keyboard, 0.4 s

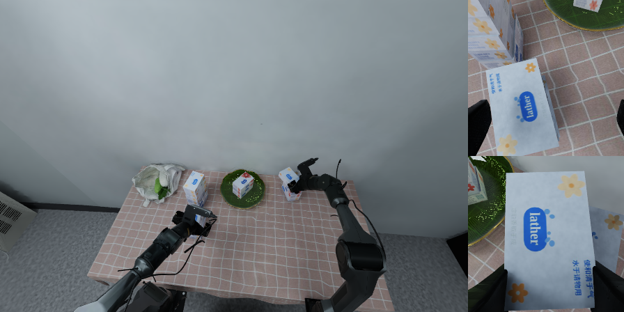R 291 775 495, -25 82 52, 87 -3 48, 55. L -145 779 318, 20 77 60, 93 5 -37, 99. Camera 962, 0 76 65, 100 -1 0

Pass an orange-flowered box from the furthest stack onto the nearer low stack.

R> a39 s23 i2 q14 l1 x40 L> d40 r21 w14 i2 e15 j3
